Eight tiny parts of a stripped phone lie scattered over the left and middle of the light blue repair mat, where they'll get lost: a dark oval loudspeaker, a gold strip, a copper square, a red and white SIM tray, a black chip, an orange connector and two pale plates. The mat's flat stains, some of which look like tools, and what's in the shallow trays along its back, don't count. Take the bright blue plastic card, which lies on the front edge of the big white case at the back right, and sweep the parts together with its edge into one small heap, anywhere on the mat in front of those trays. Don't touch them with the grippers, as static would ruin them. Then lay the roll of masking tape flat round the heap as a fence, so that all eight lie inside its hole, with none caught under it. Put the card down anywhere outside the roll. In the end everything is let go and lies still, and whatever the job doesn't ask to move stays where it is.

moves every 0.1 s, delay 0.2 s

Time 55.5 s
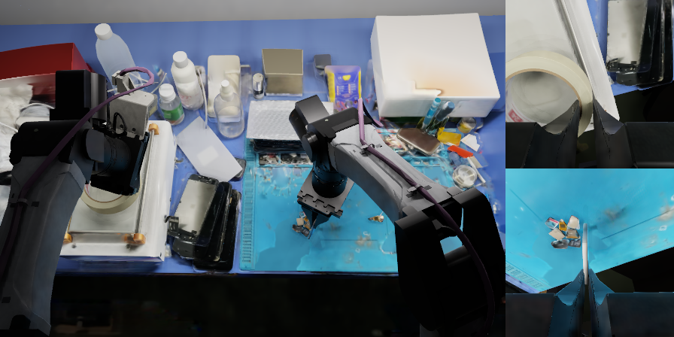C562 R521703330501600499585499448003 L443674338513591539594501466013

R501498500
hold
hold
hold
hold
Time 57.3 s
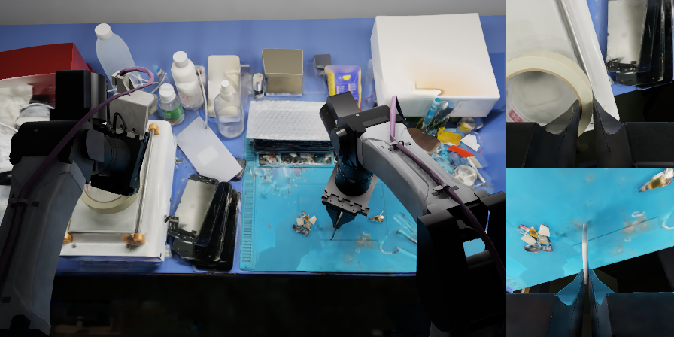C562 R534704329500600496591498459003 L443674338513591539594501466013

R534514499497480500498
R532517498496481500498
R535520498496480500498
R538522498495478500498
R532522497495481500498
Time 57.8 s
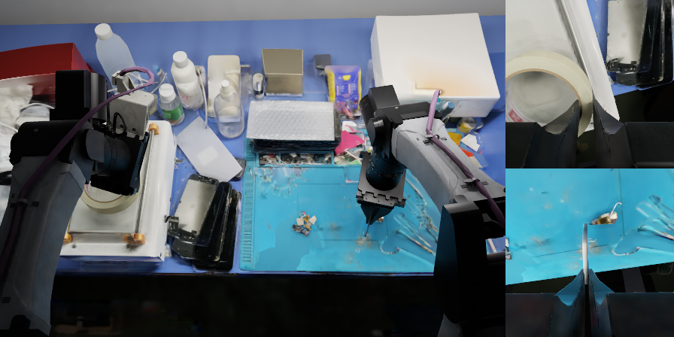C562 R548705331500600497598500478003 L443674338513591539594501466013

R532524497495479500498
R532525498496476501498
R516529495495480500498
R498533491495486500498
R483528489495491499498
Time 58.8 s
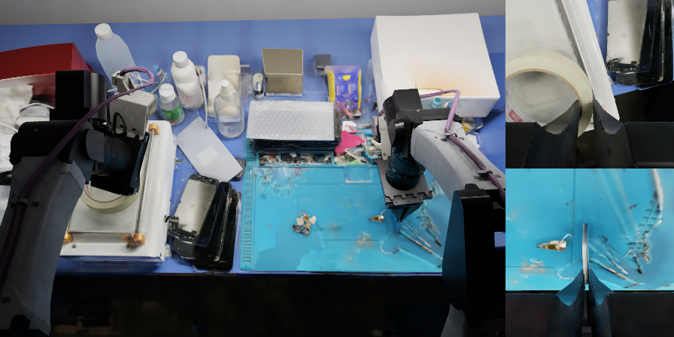C562 R557710333506600500599494510004 L443674338513591539594501466013

R453518494495503506497
R454518494495504506498
R454518492495504504498
R447518491495503504498
R444518490495503503498
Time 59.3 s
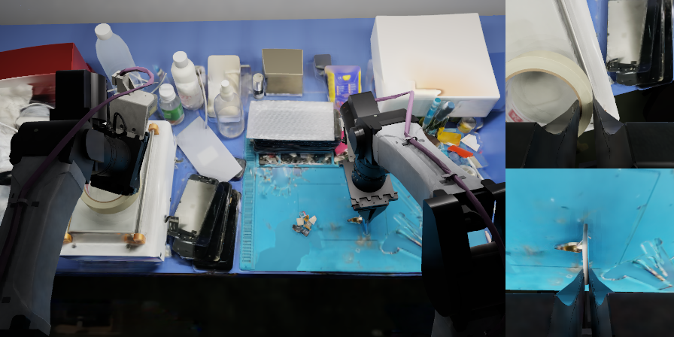C562 R542710333504600501599496510004 L443674338513591539594501466013

R446518491495507502498
R447518491495511502498
R458518492495511502498
R468519492495509501498
R482501496497507502498
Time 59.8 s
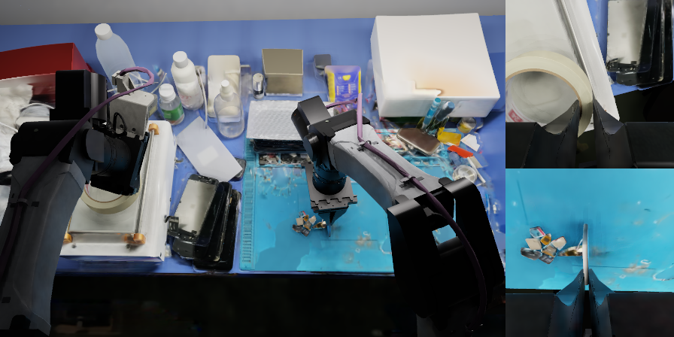C562 R524710333502600501600498506004 L443674338513591539594501466013

R500500500500500500498
R500500500
hold
R499501498
R499501498
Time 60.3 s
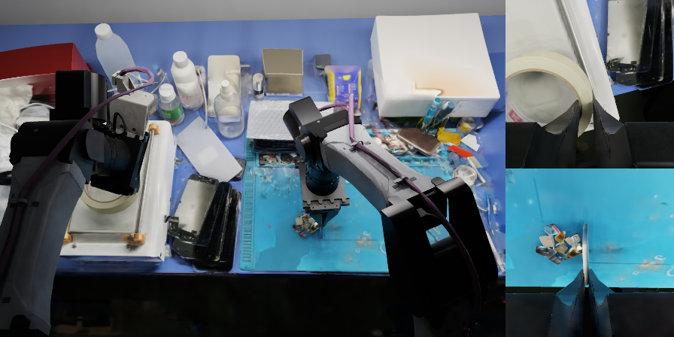C562 R524710332502600500600498504004 L443674338513591539594501466013

R502489501501500501498 L513494498502503500490
R505477505503500501498 L527488496504506500490
R505475507504500502498 L527487495504506500490
R513480507505501506498 L532489499503504499490
R522489500503501509498 L535494503502503499490
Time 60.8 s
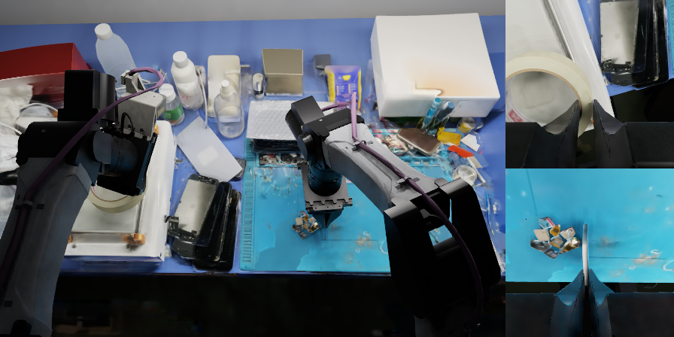C562 R525707332502600499600498504004 L449672337516590540592502461013

R531497491499501510498 L542495507501503499490
R520503490498499508498 L528496508
R520503491498498509498 L528500506501500499490
R524502493499498511498 L532503502500500500490
R532499493500499513498 L542503501500502500490
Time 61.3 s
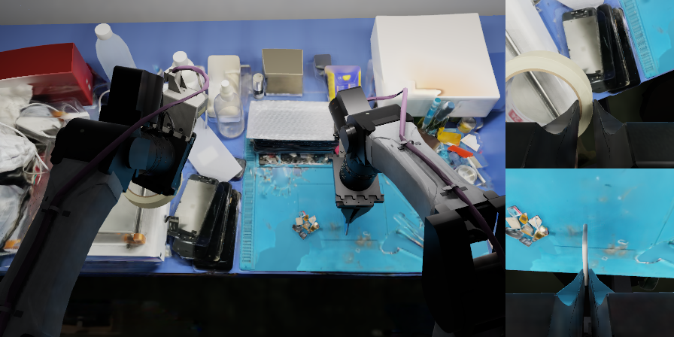C562 R536704331493600501600507500003 L462671337519590540589501455013

R535500495501499514498 L544505501500502499490
R533503494501497515498 L543505502500502499490
R531505494501496515498 L542505501501501499490
R528512491499496516498 L542506501501501500490
R526518490498497517498 L543508501501501500490
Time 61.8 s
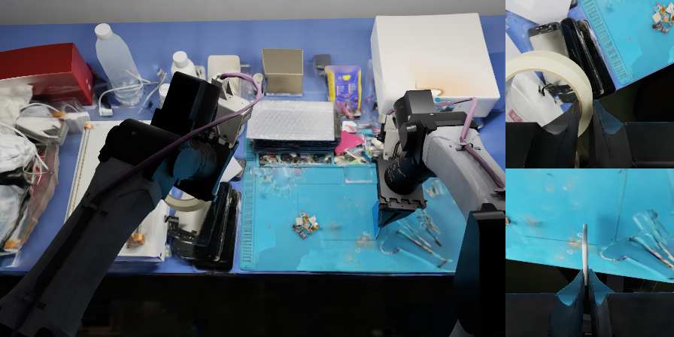C562 R553704329478598501597522495003 L480672334524590538585500447013

R524525487495497517498 L542509502500501500490
R517524491496496517498 L542511501500501500490
R509519496498496517498 L542512501501502500490
R505511503502496516498 L542512501501502499490
R500506505503497512498 L542515500501502500490
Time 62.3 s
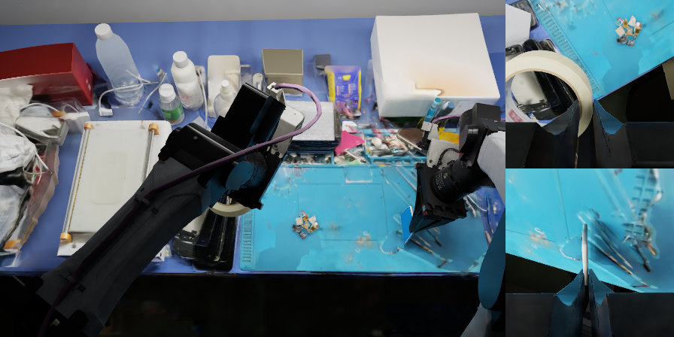C562 R566709326462592501592538494003 L497676332526590536581500441013

R497504507503497508498 L541517500501502500490
R495503506501498505498 L541519500500502500490
R495504505500499504498 L538522500500502500490
R496504504499499504498 L538525501501502500490
R496505503499499504498 L536527500501503500490
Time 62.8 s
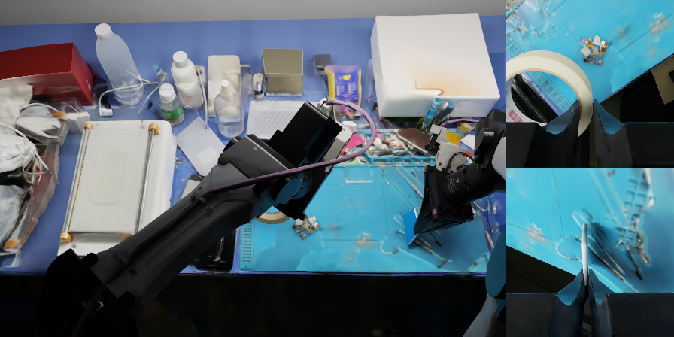C562 R567709327455589503589545497003 L514683330529589534577499436013

R496504502 L526531498500503501490
R498502501 L516532497499502503490
R499500502 L508532496498502504490
L503534494497501505490
L500534492497501505490
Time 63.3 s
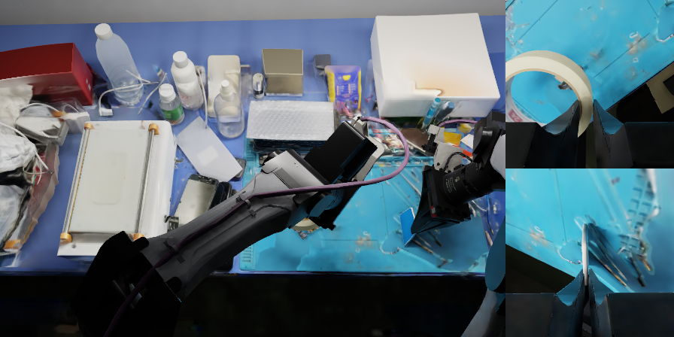C562 R566711328452588502588548498003 L525692329532589533573499431013

L498529492497501505490
L497526493497501504490
L497525496498500504490
L497526495498500504490
L496527495497499504490
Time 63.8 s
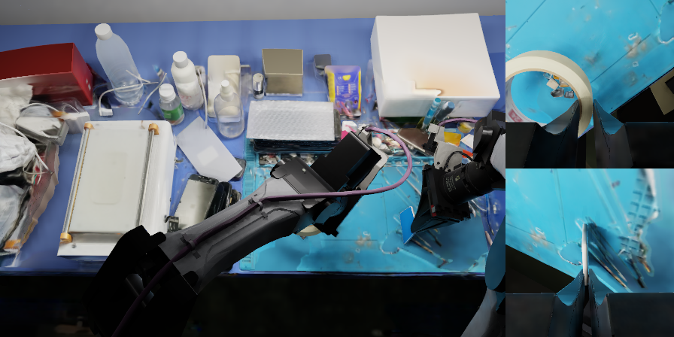C562 R566711328452587503587548498003 L526697328532589532572499431013

L496527495497499504490
L496526495497499504490
L496523495497499504490
L496520494498499504490
L496518495498499504490
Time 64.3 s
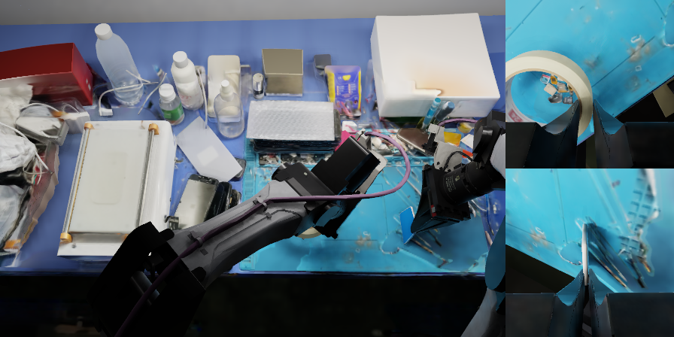C562 R566711328452587502587549498003 L526701329531590532572499431013

L496517495498499504490
L496517495498499504490
L496516495498499504490
L496514495498499503490
L497508497
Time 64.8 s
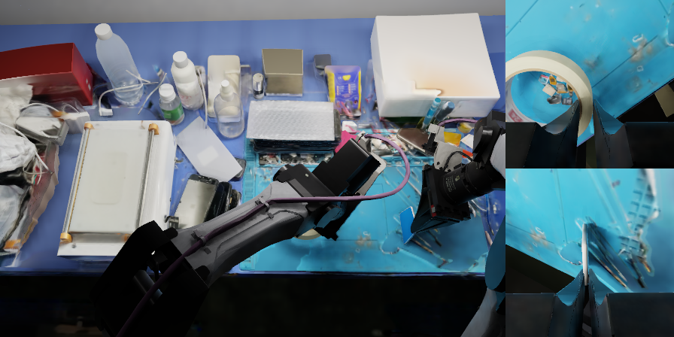C562 R566711328452587502587549498003 L525704328530590531572500431013

L499503500
hold
hold
hold
L502505498
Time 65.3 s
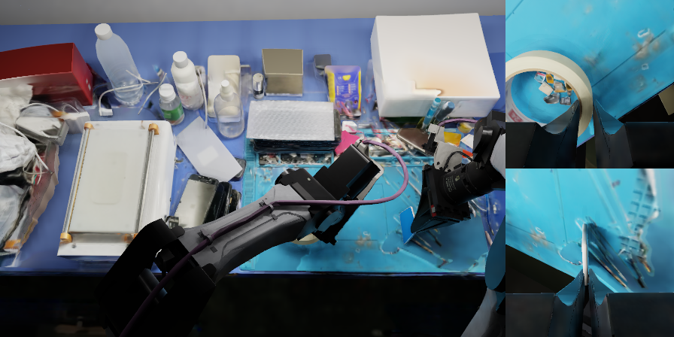C562 R566711328452587502587549498003 L525706327528591530573501431013

L504510496
L502514495
L500515496
R500502500 L498512498
R500503500 L499508499
R500503499500500499516 L499504500500500500514
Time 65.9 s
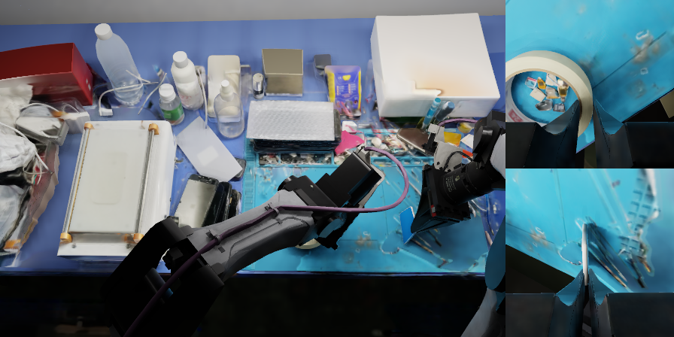C562 R566711328452587502587549498003 L526710326528591530573500431013

R500503499500500499516 L499502500500500500508
R500502498500501499512 L499501500500500500506
R500502498 L499501499
R500502498
R500502498
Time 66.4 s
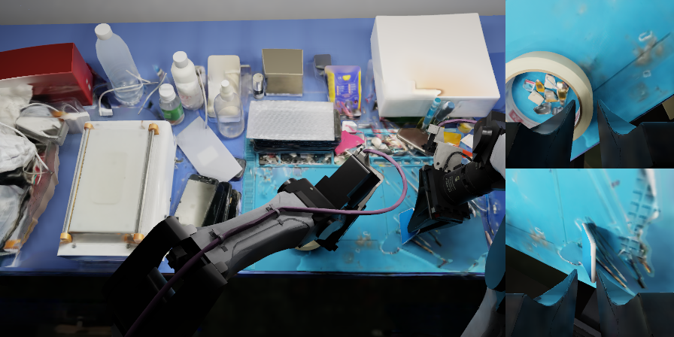C562 R566711328451587502587549498018 L526711326528591531573501431021

R500502497
R501498500500500500500 L503486502501500498500
R503494505501500499500 L507472506503500496500
R504492509503500499500 L511461509505500494500
R509478511506500498500 L512450510506500493500
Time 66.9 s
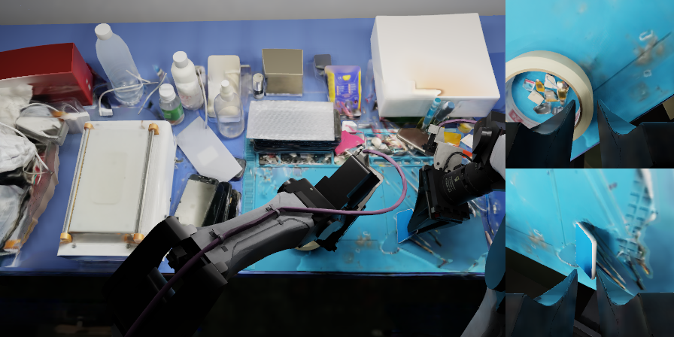C562 R566711328452588503588548497018 L525711326527591530573501431021

R513465511507500497500 L511443509506500492500
R516461502511501492540 L504447503507500492540
R518461496516502487540 L499455498509500491540
R519457486517503483540 L493456492510500490540
R520457480516504482530 L488457487510500490527
